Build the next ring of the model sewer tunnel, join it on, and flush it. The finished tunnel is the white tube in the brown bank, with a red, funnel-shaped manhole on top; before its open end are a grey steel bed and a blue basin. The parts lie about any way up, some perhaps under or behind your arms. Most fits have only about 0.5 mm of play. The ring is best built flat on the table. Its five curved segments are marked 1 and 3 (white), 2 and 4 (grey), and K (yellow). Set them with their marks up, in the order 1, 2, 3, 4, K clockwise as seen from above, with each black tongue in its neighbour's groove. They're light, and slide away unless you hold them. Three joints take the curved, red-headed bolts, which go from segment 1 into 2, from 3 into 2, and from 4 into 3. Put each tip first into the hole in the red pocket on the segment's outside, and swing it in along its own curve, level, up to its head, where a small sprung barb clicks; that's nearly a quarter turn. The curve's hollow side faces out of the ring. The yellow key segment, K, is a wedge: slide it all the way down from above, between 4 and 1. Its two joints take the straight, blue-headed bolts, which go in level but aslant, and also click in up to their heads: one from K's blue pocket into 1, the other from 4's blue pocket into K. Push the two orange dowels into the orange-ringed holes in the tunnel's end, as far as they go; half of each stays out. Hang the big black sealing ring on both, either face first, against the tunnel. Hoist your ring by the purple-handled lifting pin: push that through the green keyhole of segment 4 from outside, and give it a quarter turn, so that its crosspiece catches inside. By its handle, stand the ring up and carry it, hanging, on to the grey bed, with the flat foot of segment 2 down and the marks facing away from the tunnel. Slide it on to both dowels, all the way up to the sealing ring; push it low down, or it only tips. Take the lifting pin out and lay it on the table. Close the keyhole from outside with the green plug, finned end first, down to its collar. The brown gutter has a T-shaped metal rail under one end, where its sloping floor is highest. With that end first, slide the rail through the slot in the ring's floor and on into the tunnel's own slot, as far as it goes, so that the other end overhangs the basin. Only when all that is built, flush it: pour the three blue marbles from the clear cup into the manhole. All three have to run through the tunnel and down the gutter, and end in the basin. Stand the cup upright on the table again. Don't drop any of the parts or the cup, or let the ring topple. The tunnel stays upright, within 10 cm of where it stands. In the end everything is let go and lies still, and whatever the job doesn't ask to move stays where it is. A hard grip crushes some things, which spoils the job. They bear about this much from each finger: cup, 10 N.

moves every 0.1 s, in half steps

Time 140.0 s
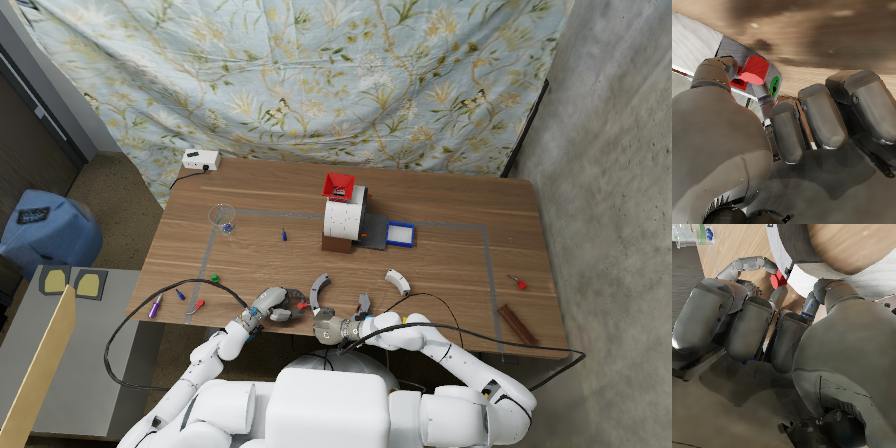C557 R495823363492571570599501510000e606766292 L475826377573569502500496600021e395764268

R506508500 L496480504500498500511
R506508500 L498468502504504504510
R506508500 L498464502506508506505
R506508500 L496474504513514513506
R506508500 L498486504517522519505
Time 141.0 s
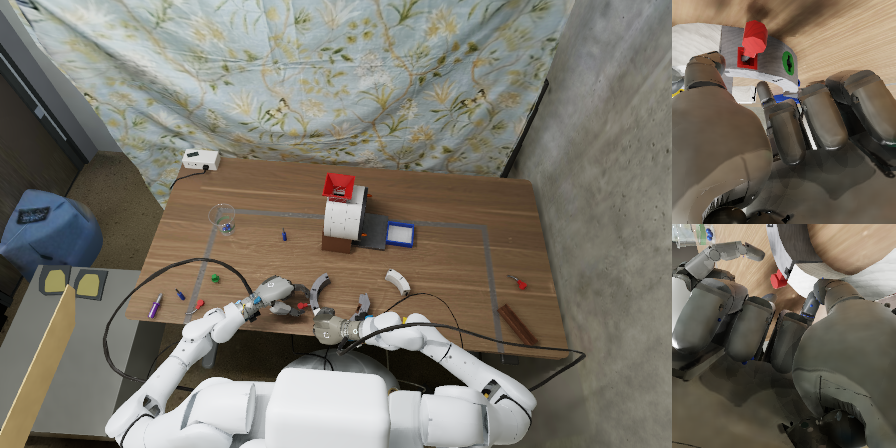C557 R495823363492571570599501510000e606766292 L476820377554584500534478591041e389759279

R506508500 L501492510521526521505
R506508500 L503490510521526521506
R506508500 L505490510521526521505
R506508500 L505490510521526521506
R506508500 L505488510521526519505
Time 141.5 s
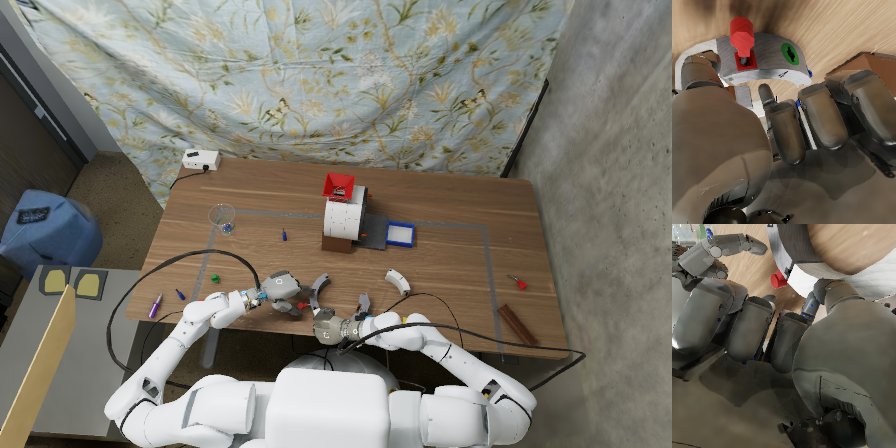C557 R495823363492571570599501510000e606766292 L476820377538593505558472576049e387756288

R506508500 L505488510521528519506
R506508500 L505488510521528521500
R506508500 L505488512521526521506
R506508500 L507488510521526519505
R506508500 L506490508521526519506
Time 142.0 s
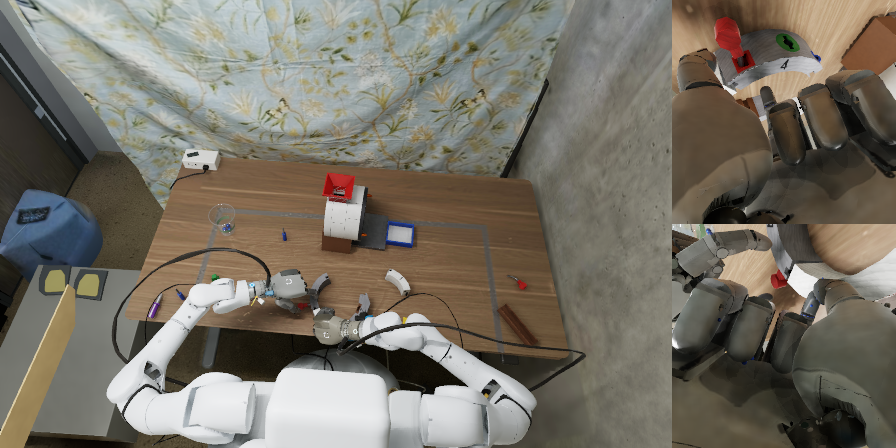C557 R495823363492571570599501510000e606766292 L477820378522596515579473555058e387754297

R506508500 L506488508521526519500
R506508500 L506486508521528521506
R506508500 L506488508521528521505
R506508500 L507488510523528519506
R506508500 L508488508521526519500
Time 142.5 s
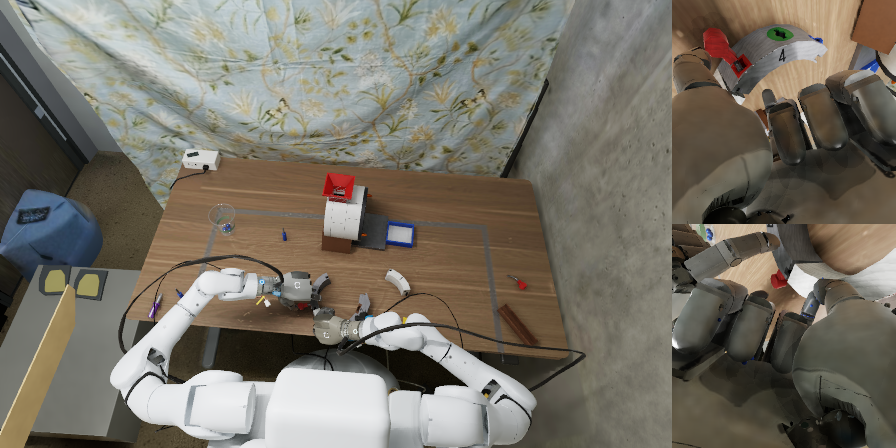C557 R495823363492571570599501510000e606766292 L477819379510596527593481532065e387752304

R506508500 L510486505521526519506
R506508500 L510488505521528519505
R506508500 L512488503521528519506
R506508500 L512488505521528519500
R506508500 L512488505521528519506
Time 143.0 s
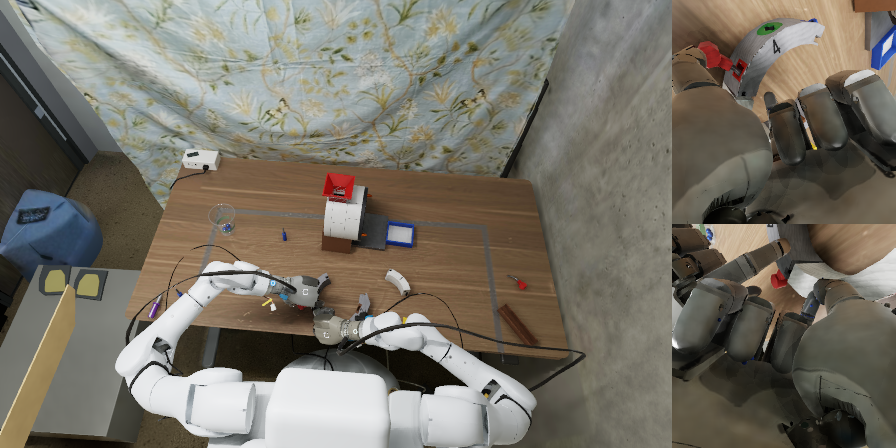C557 R495823363492571570599501510000e606766292 L478818379500590544600497505074e389751311

R506508500 L512488503519528519500
R506508500 L510488501513516511500e499482524
R506508500 L508490502504506502500e495484512
R506508500 L498498504
R506508500
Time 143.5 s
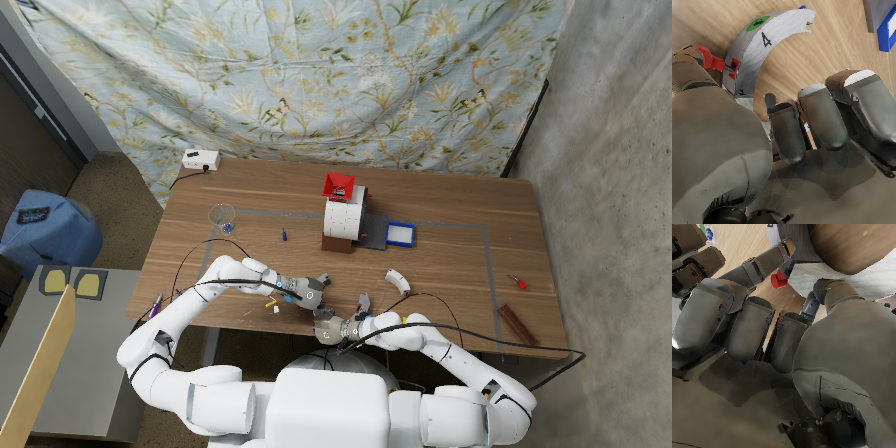C557 R495823363492571570599501510000e606766292 L480817380499587550600503496076e389749315

R506508500
R506508500
R506508500
R506508500
R506508500
R506508500
R506508500
R506508500
R506508500
R506508500 L498504500500496500500
R506508500 L496510500500492500500
R506508500 L492518500500488500500
R506508500 L488524499500486500500
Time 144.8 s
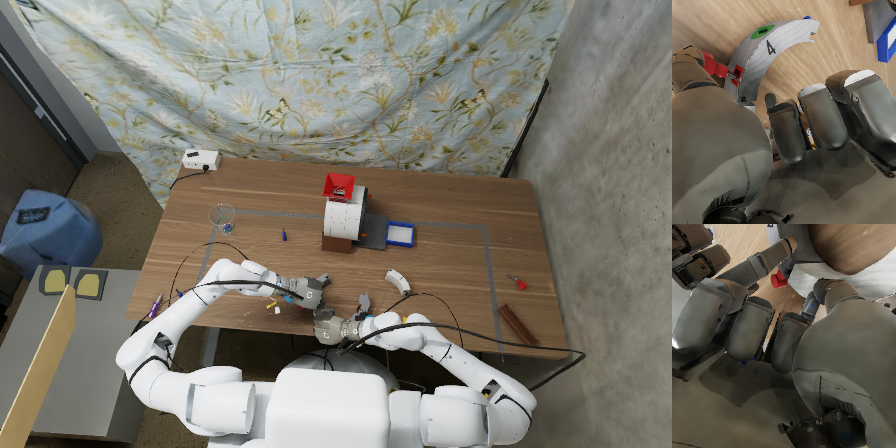C557 R495823363492571570599501510000e606766292 L479819381496586550600504502076e389749313

R506508500 L492518496500490500500
R506508500 L496518494
R506508500 L500516498
R506508500 L500518500
R506508500 L502518496
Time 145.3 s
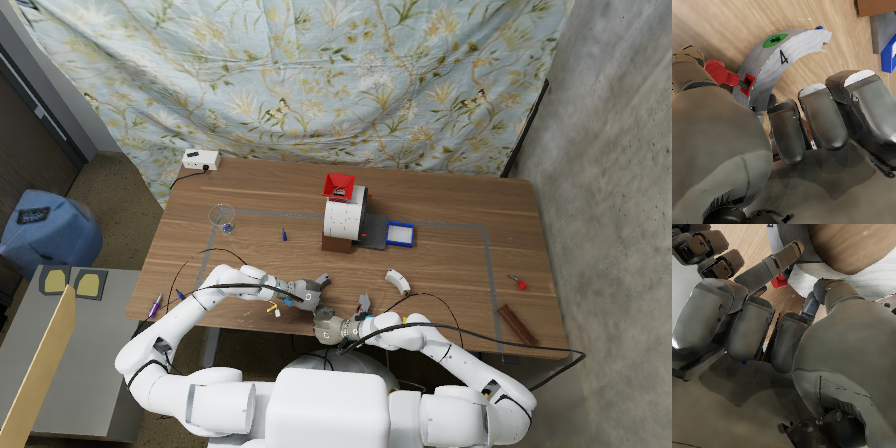C557 R495823363492571570599501510000e606766292 L477823381494586550600504505077e389750311

R506508500 L504516496
R506508500 L504514496
R506508500 L504510496498500498492
R506508500 L504504496498500498492
R506508500 L502504498
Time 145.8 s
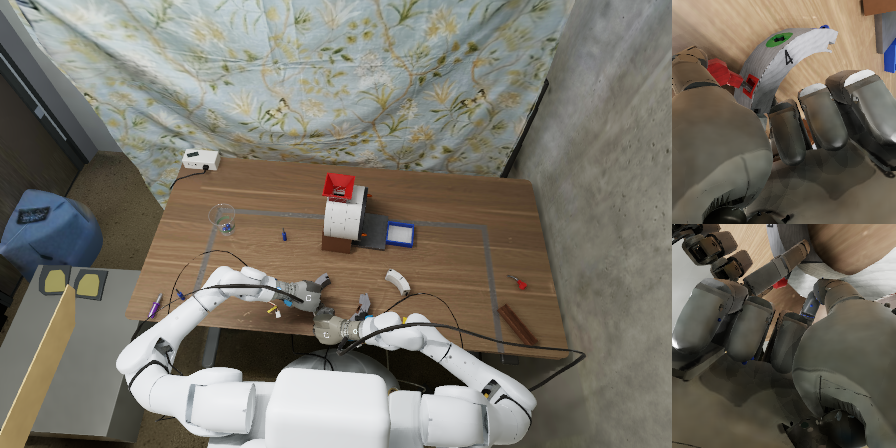C557 R495823363492571570599501510000e606766292 L478825381495586550600503505072e389751311

R506508500
R506508500
R506508500
R506508500 L500502496500500500494
R506508500 L500500498500500500494
R506508500
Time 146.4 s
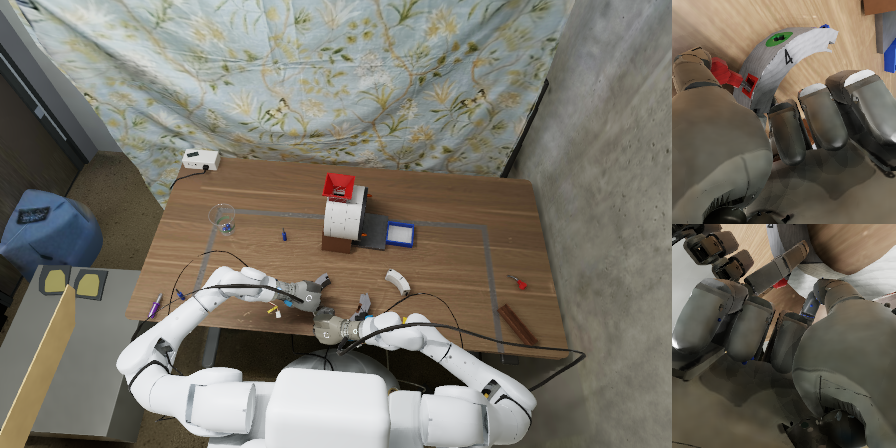C557 R495823363492571570599501510000e606766292 L478825381495587550600503505066e389751311

R506508500
R506508500
R506508500
R506508500 L500500498
R506508500
R506508500 L502500498500504500500
R506508500 L502500500500508500500
R506508500 L504500498500508500500
R506508502 L504502498500506500500
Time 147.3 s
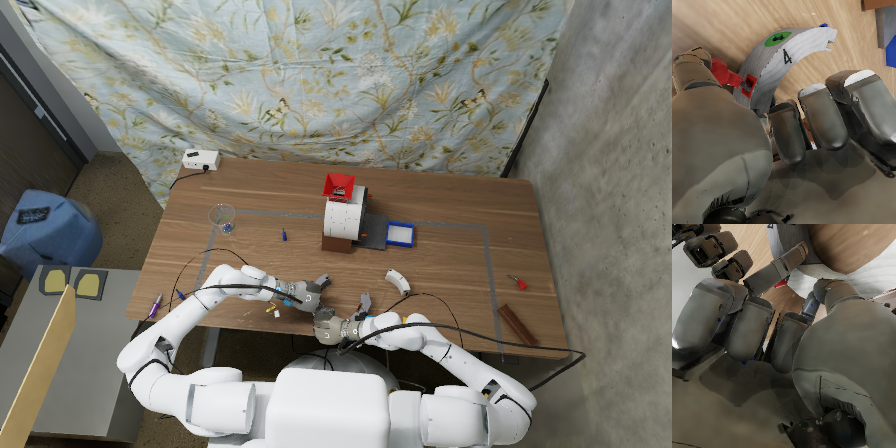C557 R495823363492571570599501510000e606766292 L478825381497586551600503501066e389751312

R508508502 L506502498498508500500
R508508502 L506502498498508500500
R506508502 L508500498500508500500
R506508502 L508502496500508500500
R508508502 L506502494e499490510
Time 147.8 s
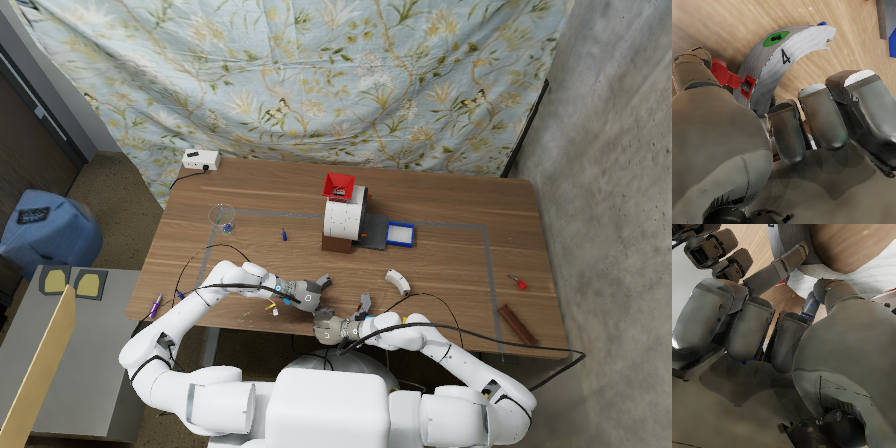C557 R494823363492571570599501510000e606766292 L478825381499586551600504495066e390750314

R508508502 L506502494e498492506
R506508502 L504502494
R506508502 L506502494
R508508502 L506502494
R508508502 L504502494
R506508502 L504502494
R506508502 L504502496
R508508502 L504502496
R508508502 L502502496
R506508502 L502502496
R506508502 L502502496
R508508502 L502500496
R508508502 L502500496
R506508502 L502502496
R506508502 L504502498498506498494
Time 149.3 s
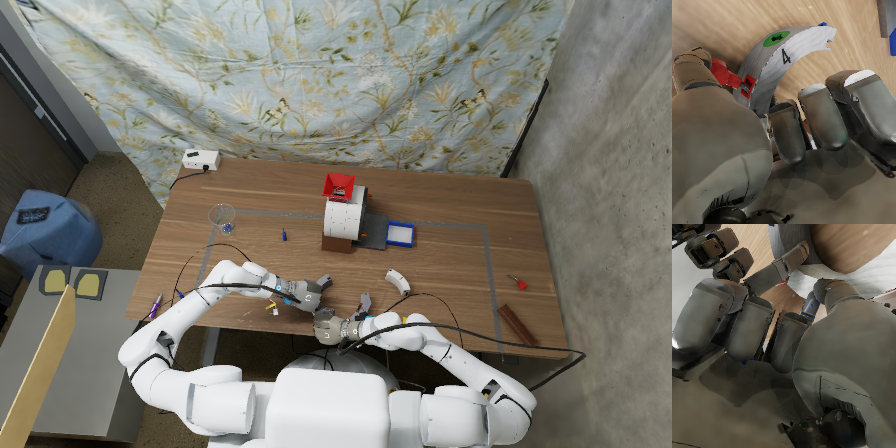C557 R494823363492571570599502510000e606766292 L478825381500586551600504494065e390749315

R508508502 L506502500498510498494
R508508502 L508500500498514500493
R508508502 L510500499500516500493
R508508502 L512500497500516500488
R508508504 L512500495498516500488
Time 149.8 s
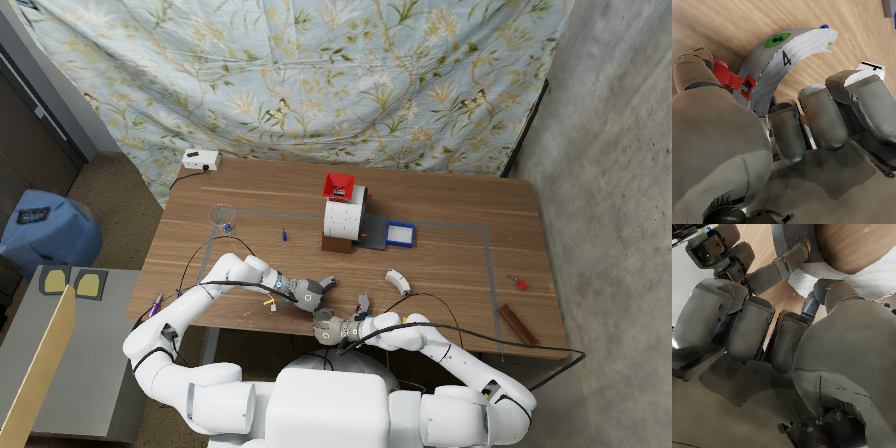C557 R494823362491571570599502511000e606766292 L480825382506586551598504482063e391748319

R508508504 L510500493498510500460
R510508503 L506502494498504498460
R510508503 L506502492498502498460e496492504
R510508503 L504502492
R510508503 L504502492
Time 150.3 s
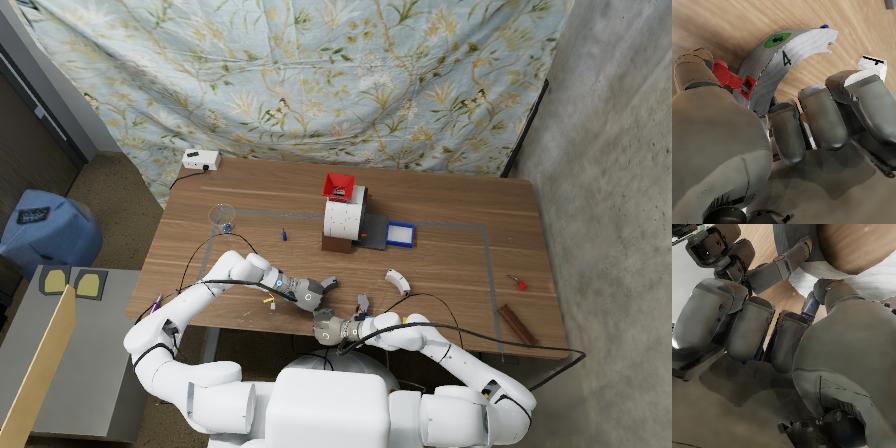C557 R494823362491571570599502511000e606766292 L480825382507586551598504480063e392747321

R510508503 L504502492
R510508503 L504502492
R510508503 L504502492
R510508503 L504502492
R510508503 L504502492
R510508503 L504502492
R510508503 L504502492
R510508503 L504502492
R510508503 L504502492
R510508503 L504502492
R510508503 L504502492
R510508503 L504502492
R510508503 L504502492
R510508503 L504502492
R510508503 L504502492
R510508503 L504500492498498500509
R510508503 L502500494
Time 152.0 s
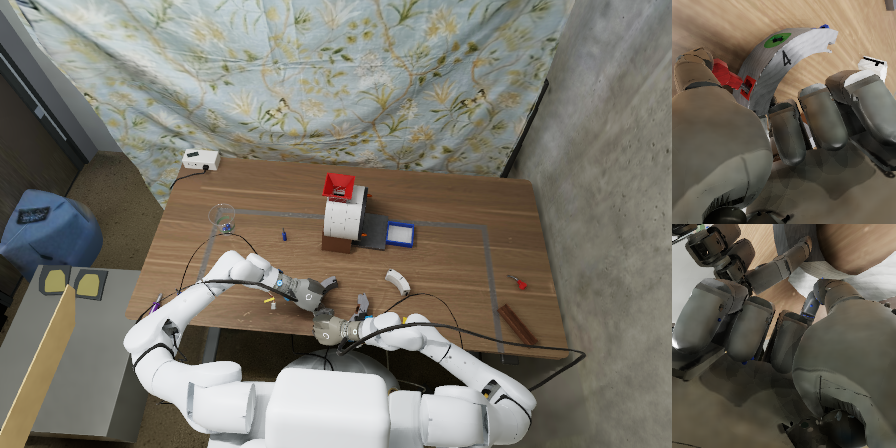C557 R494823362491571570599502511000e606766292 L480825382506586551598504480063e392747321

R510508503 L502500494500498502500
R510508503 L500500496500496502500
R510508503 L500500496500494502500
R508508504 L500500494500494504514
R508508504 L500498494500496504500
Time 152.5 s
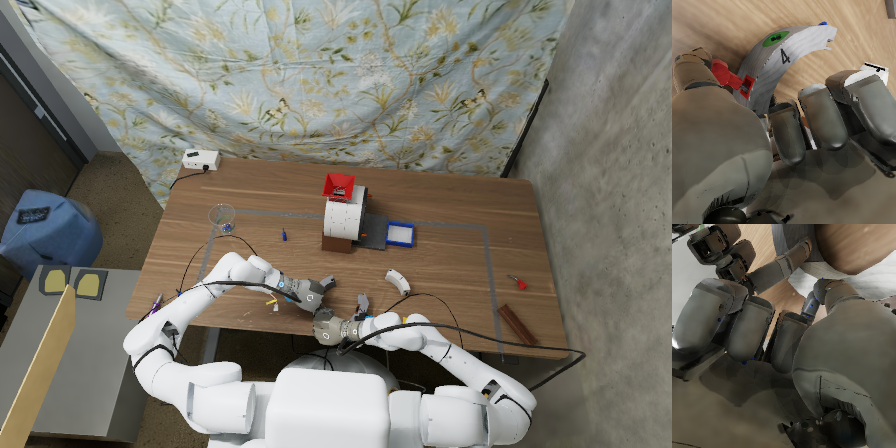C557 R494823362491571570599502511000e606766292 L480825381502586551599507484067e392747320

R508508504 L500498496500496504492e496490504
R510508503 L496496504500494504487e494488506
R510508503 L496496504502494506494
R508508504 L498496502502494506500
R508508504 L498496502502496506500
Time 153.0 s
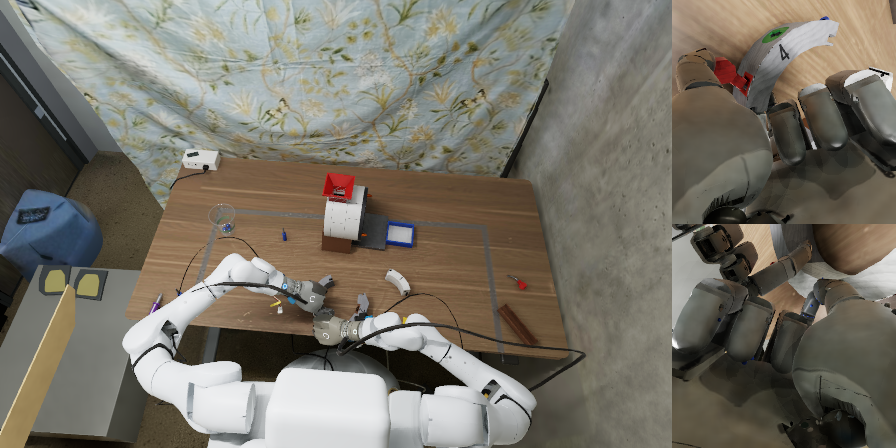C557 R494823362491571570599502511000e606766292 L480825381496586551599511489060e391747321

R510508503 L498498502500496504500
R508508504 L496496502500494504500
R508508504 L496496504e496492502
R508508504 L498498504e496490502
R508508504 L498498506
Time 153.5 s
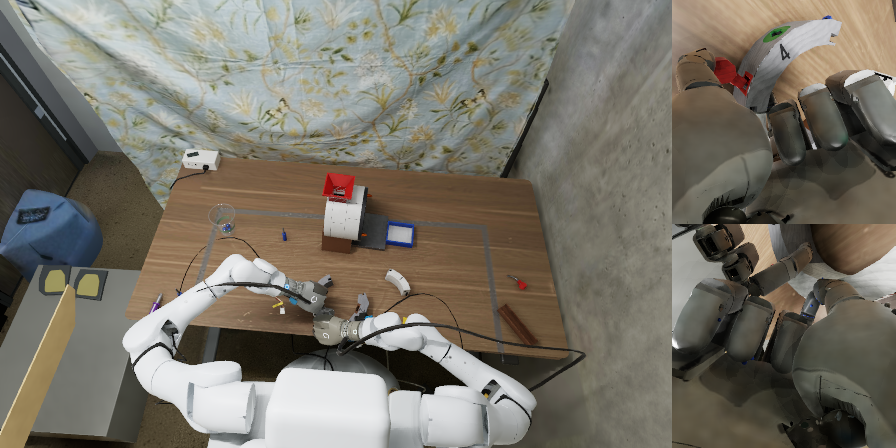C557 R494823362491571570599502511000e606766292 L480825380493586550599513491060e391746321

R508508504 L498498506
R508508504 L498496506
R508508504 L498498506
R508508504 L498498504
R508508504 L498498504
R508508504 L498498504
R508508504
R508508504
R508508504
R508508504
R508508504 L502498502502504502494
R508508504 L506498502502508502494
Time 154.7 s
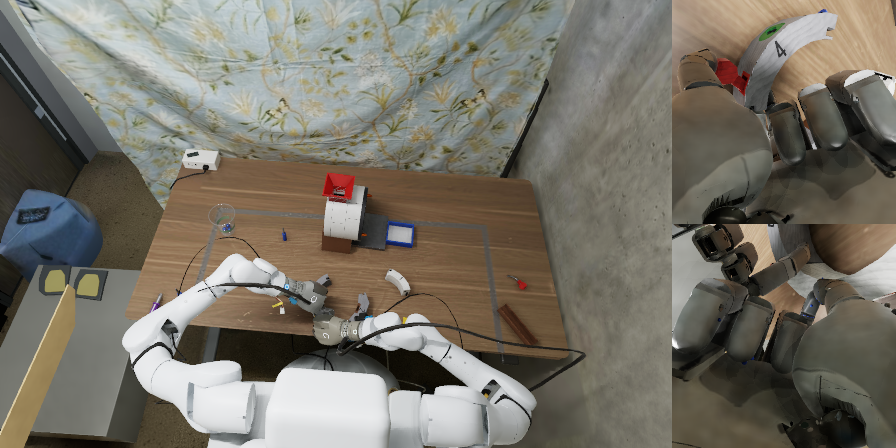C557 R494823362491571570599502511000e606766292 L480824380493586551599514490055e391746322

R508508504 L508500502500508502491
R508508504 L508500500500508500494
R508508504 L506500500500506500460
R508508504 L504500500500502500460e498492508
R508508504 L504500500500500500460e498492506
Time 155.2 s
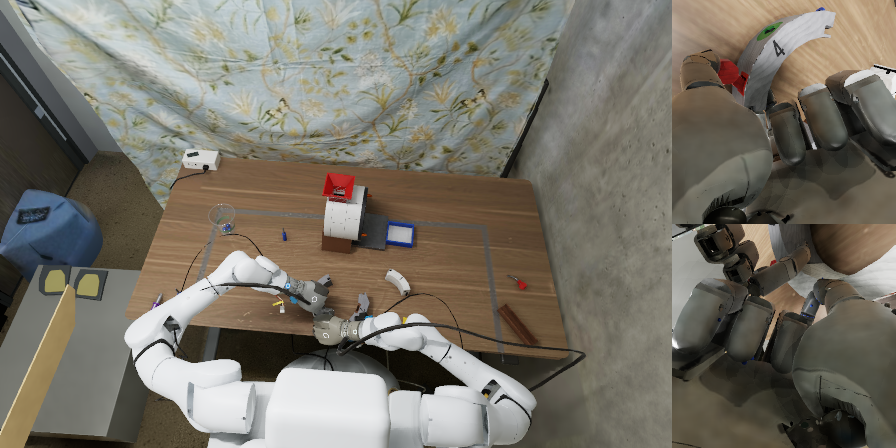C557 R494823362491571570599502511000e606766292 L480824381495585552598515486052e392745323

R508508504
R508508504
R508508504
R508508504
R508508504
R508508504
R508508504
R508508504
R508508504
R508508504
R508508504
R508508504
R508508504
R508508504
R508508504
R508508504
R508508504
R508506502
R506506502
R506504502
R504504500
